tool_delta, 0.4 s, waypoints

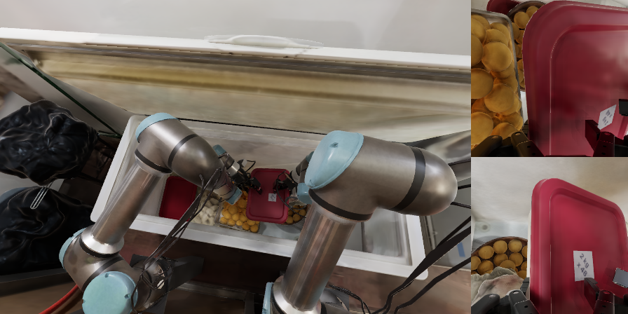R 154 1039 225, -33 92 -20, -94 -30 17, 68. L 28 1071 235, 59 65 -49, 70 -71 -9, 69. Camera 1456, -6 92 38, 100 7 0

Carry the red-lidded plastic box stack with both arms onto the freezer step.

R503474492502501500463 L510526522498500502460
